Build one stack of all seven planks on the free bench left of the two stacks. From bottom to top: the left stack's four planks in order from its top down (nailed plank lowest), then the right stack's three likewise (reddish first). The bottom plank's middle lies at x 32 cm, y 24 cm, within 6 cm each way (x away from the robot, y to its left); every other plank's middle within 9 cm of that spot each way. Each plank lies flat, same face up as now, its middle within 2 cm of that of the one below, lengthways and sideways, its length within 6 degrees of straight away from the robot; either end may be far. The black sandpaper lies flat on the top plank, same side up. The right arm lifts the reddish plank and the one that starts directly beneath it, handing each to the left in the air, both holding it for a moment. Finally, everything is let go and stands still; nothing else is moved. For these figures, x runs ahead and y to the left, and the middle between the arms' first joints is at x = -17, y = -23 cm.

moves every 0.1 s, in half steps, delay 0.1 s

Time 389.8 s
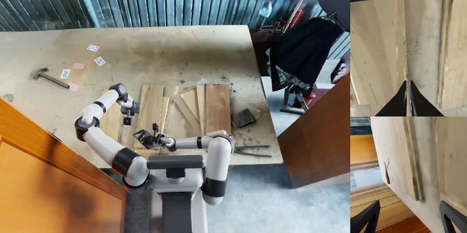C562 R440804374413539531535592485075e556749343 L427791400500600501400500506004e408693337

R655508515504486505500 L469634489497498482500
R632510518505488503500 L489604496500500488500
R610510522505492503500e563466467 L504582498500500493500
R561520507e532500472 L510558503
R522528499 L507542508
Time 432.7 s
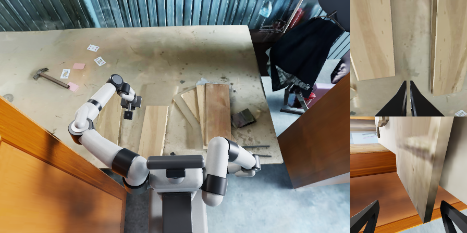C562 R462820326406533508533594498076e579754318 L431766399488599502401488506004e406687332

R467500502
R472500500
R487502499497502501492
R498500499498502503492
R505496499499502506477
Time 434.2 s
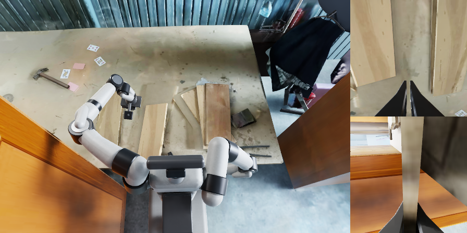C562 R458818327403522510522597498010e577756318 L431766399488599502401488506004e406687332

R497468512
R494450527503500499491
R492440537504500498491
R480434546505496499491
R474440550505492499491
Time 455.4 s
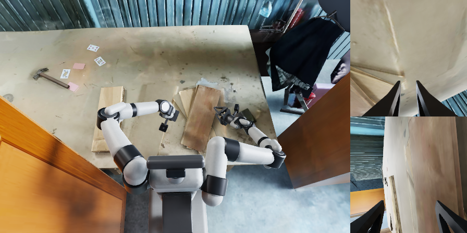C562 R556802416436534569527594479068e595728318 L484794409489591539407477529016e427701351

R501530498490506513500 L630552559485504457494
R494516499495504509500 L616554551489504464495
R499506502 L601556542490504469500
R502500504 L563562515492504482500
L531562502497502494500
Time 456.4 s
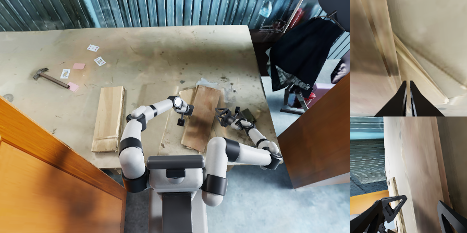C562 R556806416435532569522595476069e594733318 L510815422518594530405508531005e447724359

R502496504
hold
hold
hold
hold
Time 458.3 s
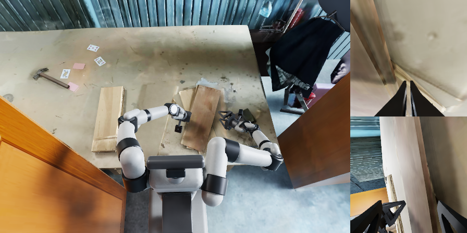C562 R563809412435535567524594474069e595733317 L507820412519593530406509532005e438725356

R507516500 L517510491
R500518500 L518506492
R498516499e495524497 L518504492
R502514501e496522495 L525504489
R501510498 L529504486
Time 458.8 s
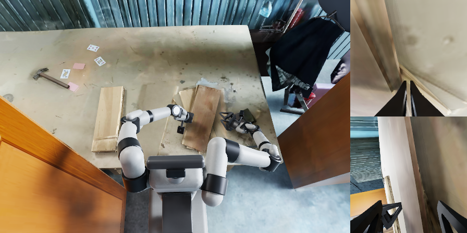C562 R564812412435535568524594475069e594736317 L511820411519593531406508532005e441726357

R498508496 L528504488
R501506498 L523504488
R503504499 L520502489
R503504499 L504492493
R503504499 L493480496
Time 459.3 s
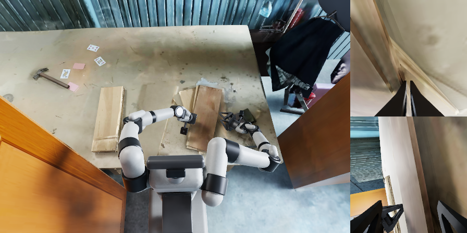C562 R564813412435535568524594475069e594737317 L515820410519593531406508532004e442727357

R501502498 L487474499
L478470506
Re499510495 L482482503
Re499510495 L490494501
R497502498
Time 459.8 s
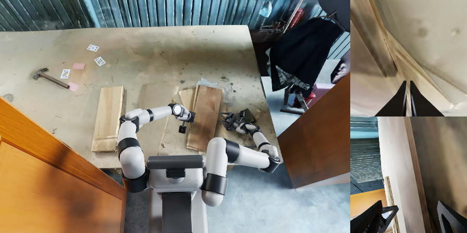C562 R565813412436535568524594475069e594737316 L513816411519593531406509532004e440724357

R494500499
R498496503
R499498502
hold
hold
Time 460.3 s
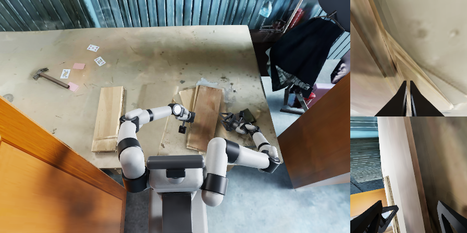C562 R564813412435535568524594475069e594738316 L512816410519593530406509532004e439723357

hold
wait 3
R496502507 L478472494497498510508
R493502512500498500500 L457444491492496518508
R491504520500496500500 L430410497489492531519
R495504529 L413394499487488539515
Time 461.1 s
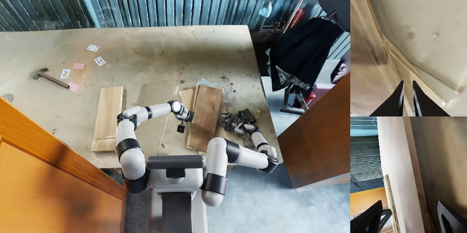C562 R562815412433536565524593474069e592740318 L504807407505597524404498529017e437715357

R491496536503498499500 L411384498487490539521
R485496530 L412386496488490537514
R484498528 L410406488493492535515
R485496526 L412422484499496534509
R483496525 L411446470502500533510
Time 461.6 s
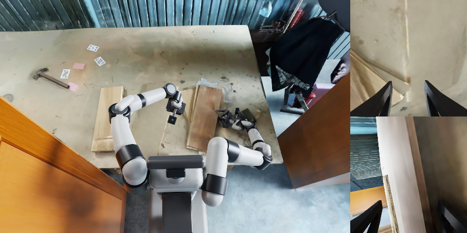C562 R558816418432535565525594475069e588744322 L482781404471595514408468523043e433695353

R483496525e485518510 L412456468505502531506
R487496523e486518508 L414468465509504528505
R490496517 L414474465515504527500
R494498506503500502490 L413484459517506526500e476444454
R499494502508500502490 L412488461517508526500e481446452
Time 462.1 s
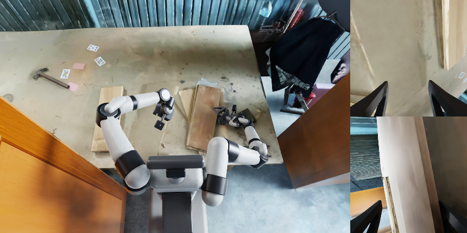C562 R554815422433536565526593476065e586747323 L461775392449583522421444524050e426683345

R504488500512500503479 L418484467518510524500
R505484499516500504484 L422484467518510524500
R507480500519500504476 L417488459517510526500
R509480501519500504484 L415488458518510524500
R511482502517500503478 L419486460518510524500e487468454
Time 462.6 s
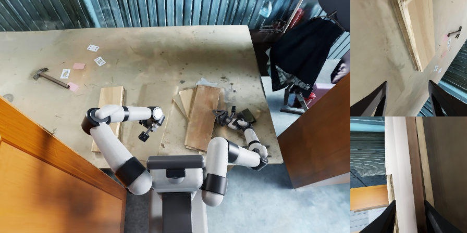C562 R553814421431526567523596486026e586749321 L440773381435565538438425522050e421674333

R511482502515500502487 L418486462518510524500e490472457
R510482503511500502488 L423484465520512525500
R510484503506500501495 L424484463518510524500
R511486504504502500489 L435490465514506520500
R511488504504502500489 L449490476514506515500
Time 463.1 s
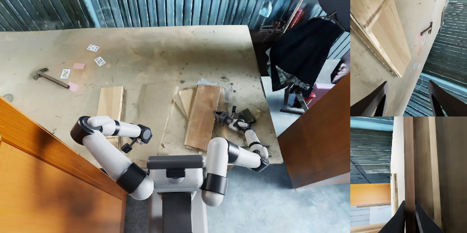C562 R554812420430521568522597492011e588748319 L419770370426544551458411515050e416670324

R509472505504502498490 L475494491509506508500e473512480
R509454505 L492498498e471516486
R501436505502502497490 L502502504
R496426507503502495490 L503504499
R450432511504502498491 L503502502
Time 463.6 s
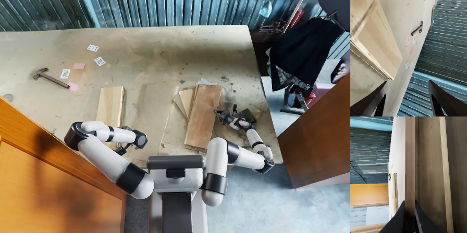C562 R553804420431524568526596492010e591744317 L415769368425539554462408512050e412672320

R417450512504502498491 L503500502
R387464509 Le482514495
R371468507501502503491 Le481516494
R370466513502504504491e470550508 L498504496
R370458518505504503491e460556514
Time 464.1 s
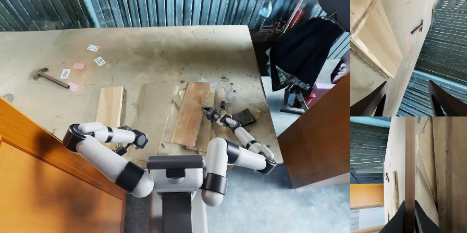C562 R530799420433529568531595490010e590744316 L416769369426539555461409512050e410673319

R370460518503504502490
R366462513503502502491
R366454517506500501491
R369446524508502502491 Le487510495
R373448524505504503490e439512562 Le487510495
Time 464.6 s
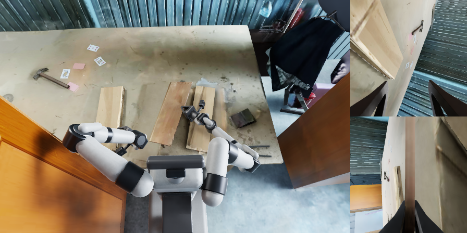C562 R495795421436532569534593488010e576758323 L416769369426538555462408512050e410673319

R375458521503504502491e436500567
R381462522
R383458527507504500490
R381460522504504500490e419488564
R378464515503502502490e420474567
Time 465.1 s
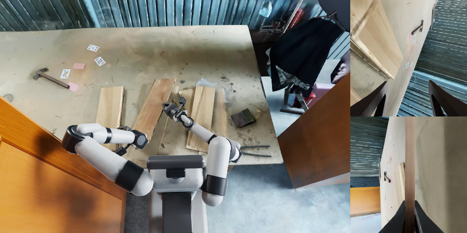C562 R466793424439535571537592486010e558760336 L416769368426539555461409512050e409674319

R382464520504502500490
R388460526504504500490
R381462519504502500491e402458554
R377464513504500500490
R394460515
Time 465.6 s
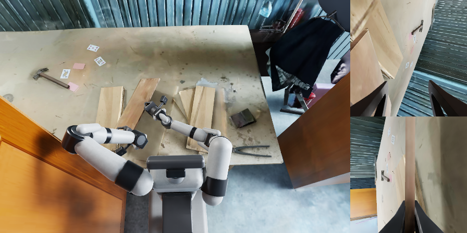C562 R439792426442539571541590484010e537755348 L416769369426539555461409512050e408675319

R411460514505502503490 Le490508497
R448468510e454464520 Le490508497
R477474508e484472516
R496476511505500503490
R499480513505502503491
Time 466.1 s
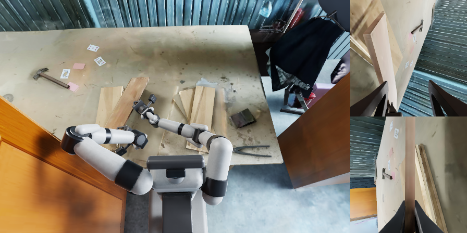C562 R428790427442539572541590484010e525750351 L416769369426539555461409512050e407675318

R498480511504502505491
R498482511504502505490
R498484508
R498490503
R497494501
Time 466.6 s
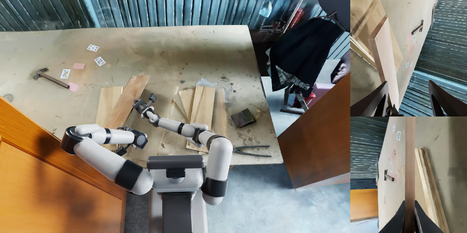C562 R428788428443537573540590485010e525749352 L416769369426539555461409512050e407675318

R497496501
R497496501
R497496501
hold
hold
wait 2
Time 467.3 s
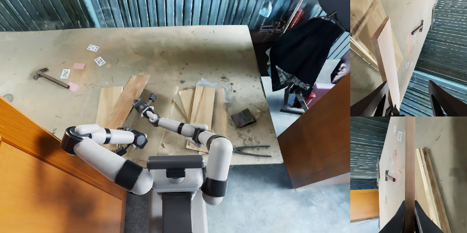C562 R428787428442537573540591485010e525749352 L416769369426539555461409512050e407676319

hold
L498514503
L497528505499502497500
L496546507498502496500
Re502476513 L491558508498504496500
Re504472514 L489560507
R503500502 L484554507497502498500e487542518
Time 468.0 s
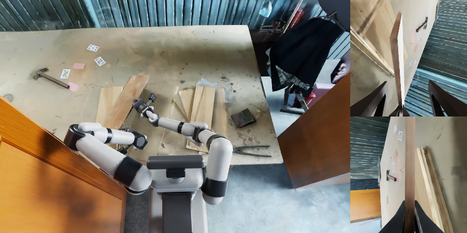C562 R427786428442536573539591486010e525747353 L415779371428541557460409514050e407681323

R507506504 L479538516e483534506
R505512499 L470528515
R505510499 L464522519
R504506498 L468518523
L471516523e487518495
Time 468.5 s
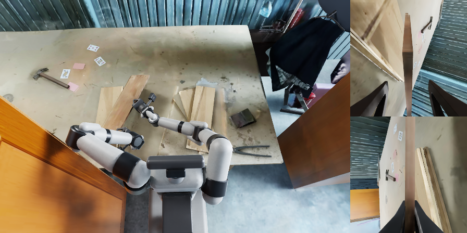C562 R428787428442537573539591485010e525746353 L409786375429541557459410515050e404687325

Re501486505 L475516520e485520494
Re501486505 L478514506498498499480
L484510496497498501480
L493504500500500500472
L495504501500500500483
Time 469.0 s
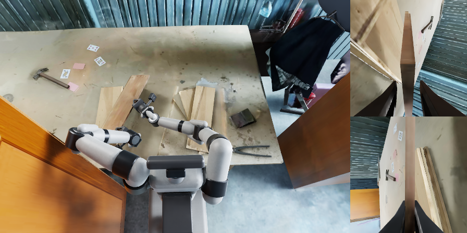C562 R428787428442537573539591485010e525745354 L407787378430541558459410514021e403689325

L493504500498498499480e491510492
L491504499500498500490e489510491
L490504497500498500491
L493502496500498500491
L494500499500498500491
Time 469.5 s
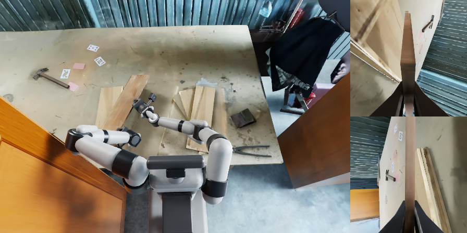C562 R428787428442536573540591486010e525744354 L407788378430542558459410515010e402690324

L494500499
L494500499
L494500499
L496500500
L496500500
R502500501500500500514
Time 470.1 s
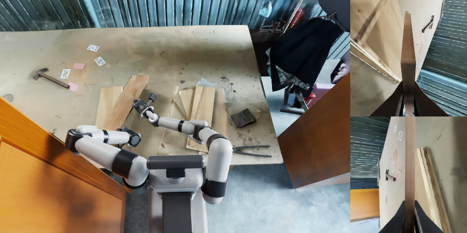C562 R428787428442537573539591486010e525744354 L407788379430542558459410515010e402691324

hold
R503500499501500498515
R501504494499498497506 L509496508
R505502491499498497516 L513494510
R509498489500498500514 L509494508
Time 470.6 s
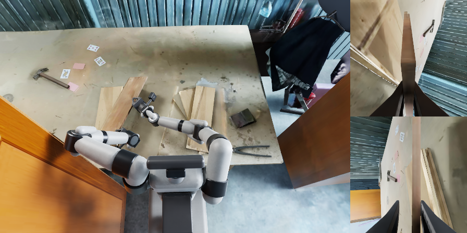C562 R428785428442535573538591486033e527744354 L405789377429543555458410515010e401691323

R528490484498498499512 L508494507
R549486480499500497505 L505494507
R564488481498500496507 L499498502502496504491
R570500483496500495505 L494502499502488504491e496518507
R593526487495498497500 L489512491502480504491e497524512
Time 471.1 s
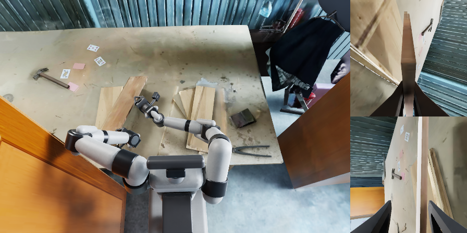C562 R435778424440533573536592488047e537744354 L406789377428541555459410514010e401692324

R611546488496496500500 L479518484501476505491
R632568491494496499500 L475520479500472507491
R635574490493496500500 L481516485503474506491
R636570488492496502500 L485516489504476505491
R634564487492494502500 L482516487503474506491e538496542
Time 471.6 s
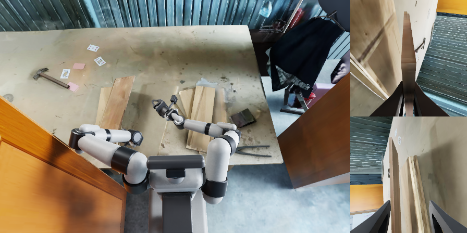C562 R465788422436533569535593487048e563742346 L402793374415536538462408503010e403697330

R639558487493496500500 L482516487502476508491e543494545
R641552487493496500500e579496439 L487510499505480507491
R644544486493496500508e574494436 L492514507504486505491
R646546482492498498508 L488522497501488505491
R645548477490496497508 L487530490498490503491
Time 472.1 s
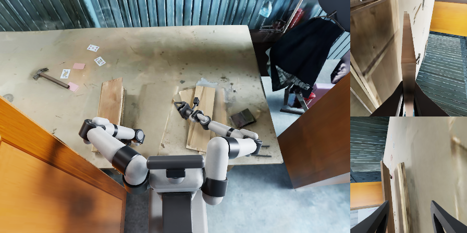C562 R496795422432533566533593487053e580738335 L399797372409533526465406496010e410698337

R647536485492498498500 L491532492496496502491
R659532492493500496506e540476458 L494520494
R655536487493498496505e534484462 L495508497
R650544480492498498507 L496502500
R647548473490498497505 L496502500e509498508
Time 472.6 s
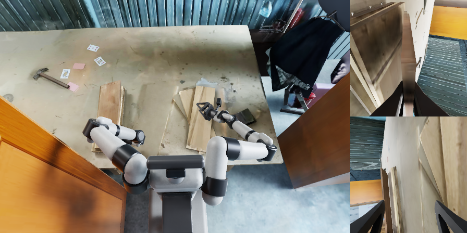C562 R534800420430535562533593485065e590730326 L399801371408532523466406497010e412702340

R626540482489500498505 L494502499e509496508
R605536489490502501500 L496498500
R552542486487502506500 L496498500
R513546485484504507500 L496498500
R483532486489500507500
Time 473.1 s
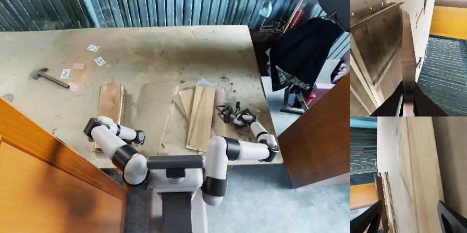C562 R557807419431538561531593478069e591730326 L398802371408532523466406497010e413701341

R492520491494500503500e498520496
R506516490e501512494
R504518486
R497518482493498500500
R497516485
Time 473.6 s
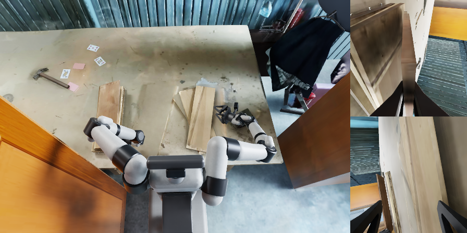C562 R555807419430537561528593477069e590733326 L398802371408532522467406497010e413701340

R502514489
R501508494
R502504497
hold
hold
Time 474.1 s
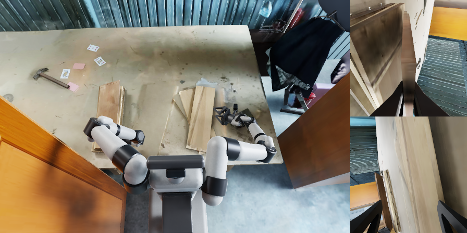C562 R555809418430538560528593475069e590733326 L398802371408532522467406497010e413701341

hold
L502502501501502503491
L504504500501506503491
L504510500498506503491
L504518500
L503514499497502501514
L503508499
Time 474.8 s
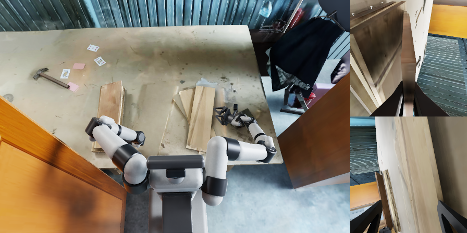C562 R555809418430538560529593475069e590733326 L398803371408530524468405497011e414703342

L504506500
L505506499498502499492
L506506497498502499490
L506506497498502499494
L506506497
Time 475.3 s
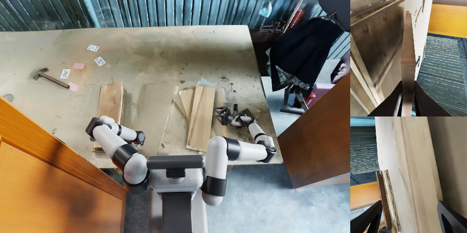C562 R555809418430538560529593475069e590733326 L398803372408530524469405497013e414703342

L504504498
L502504497
L502502497498500499518
L504502498498500499518
L502506501493506489522
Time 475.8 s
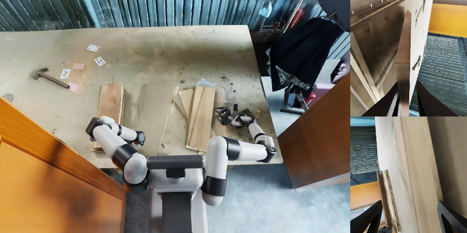C562 R555809418430538560529593475069e590733326 L398803372408530525468405497029e413702341

L497508505489510480513
L493506508486512476518
L489502507487512479513
L492502507487514479519
L492504507486514476513e468482463
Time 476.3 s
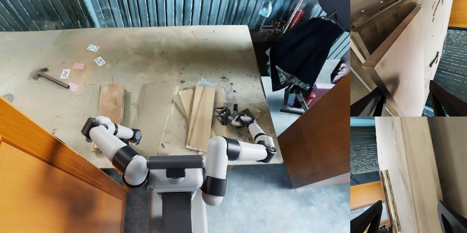C562 R555809418430538560529593475069e590733326 L398807374419551529451414513058e411698338

L492504507486512476518e463486460
L487506502486508476513
L491506495489506487507
L495496501
L490498497
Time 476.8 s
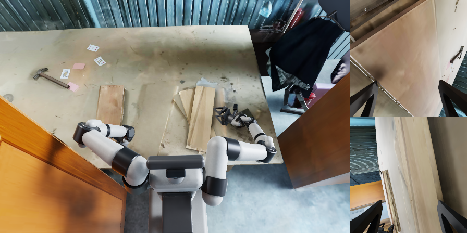C562 R555809418430538560529593475069e590733326 L397807375430564530441424525076e406694332

L482500492
L479502493e481506480
L477502492e478508478
L498496492
L521490487
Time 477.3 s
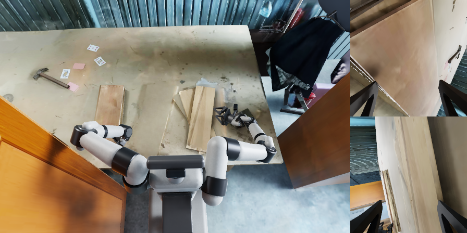C562 R555809418430538560529593475069e590733326 L393806375429564531441423525076e404695330

L545472489504498509500
L557454489510498522500
L587454509505492503500
L606460528497486482500
L616454555495482469500
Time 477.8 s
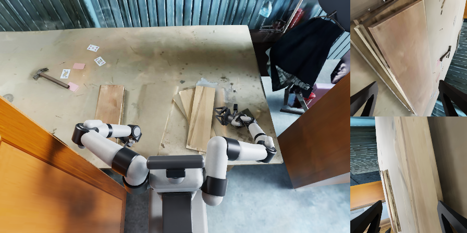C562 R555809418430538560529593475069e590733326 L407799374424559528444419520076e406694332

L623460555491480460500
L623468555490480457500
L619472554490480457500
L625488551493486457492
L628500550496492459492
